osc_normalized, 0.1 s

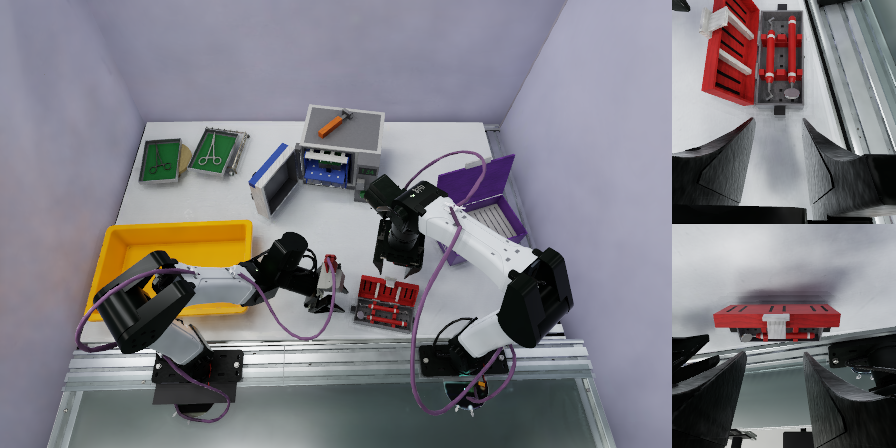R 180 -145 130, 7 -2 -100, -22 -97 0, 52. L 130 -29 70, -19 -91 -38, -98 21 -1, 44. Camera -168 7 956, 49 -2 -87, -3 -100 1

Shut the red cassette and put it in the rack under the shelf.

[0.016, 0.008, -0.018, 0.001, -0.012, 0.007, -0.25, 0.000, 0.000, 0.000, 0.000, 0.000, 0.000, -0.06]
